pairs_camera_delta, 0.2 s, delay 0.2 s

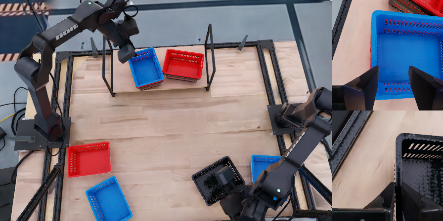R 192 299 836, -47 37 80, -47 -87 13, 5. L -127 -232 955, 49 34 80, 28 81 -52, 30. Camera 966, -1 -35 -94

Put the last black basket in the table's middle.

R: position x=-23 y=-49 z=+1 rotation rx=+0.7 ry=-3.1 rz=-7.5 grip=-5 | L: position x=-10 y=+44 z=-42 rotation rx=-0.4 ry=-0.7 rz=+3.0 grip=+1
